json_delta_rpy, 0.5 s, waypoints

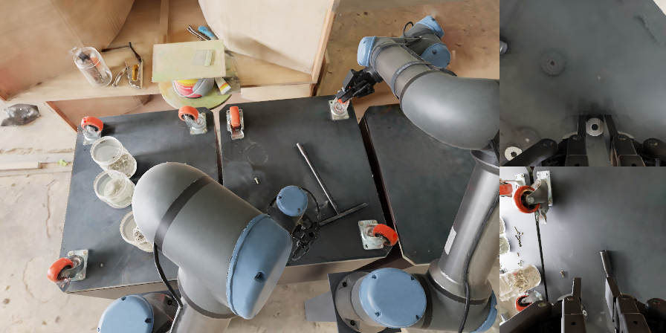R 620 -342 200, -15 70 -70, -1 -71 -70, 24. L 240 -104 18, 0 0 -100, -71 71 0, 18. Camera -16 11 1074, 43 -3 -90, -10 -100 -2

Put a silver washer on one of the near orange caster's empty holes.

{"right": {"position": {"x": 0.0, "y": 0.0, "z": 0.2}, "rotation": {"roll": 0.0, "pitch": 0.0, "yaw": -0.1}}, "left": {"position": {"x": 0.0, "y": 0.0, "z": 22.6}, "grip": 0.00}}
